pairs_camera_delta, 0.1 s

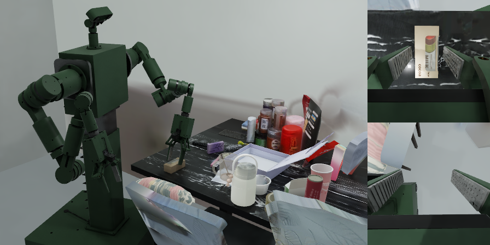R -267 246 1523, 29 93 22, -36 32 -88, 85. L -43 179 1882, -22 97 8, -77 -22 60, 61. Camera 854, 0 -94 -34

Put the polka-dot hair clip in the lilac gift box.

L: position x=+2 y=-37 z=-12 rotation rx=-0.2 ry=-0.2 rz=-0.1
